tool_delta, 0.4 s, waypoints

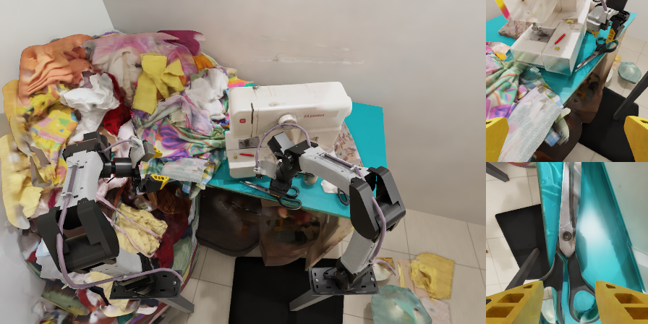R 134 817 451, -16 98 11, 29 -6 95, 39. L -239 670 432, 83 45 33, 38 -1 -93, 93. Camera 888, 1 83 56, 100 -2 0

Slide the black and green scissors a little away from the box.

R493498501505513506504 L500500500500500500501
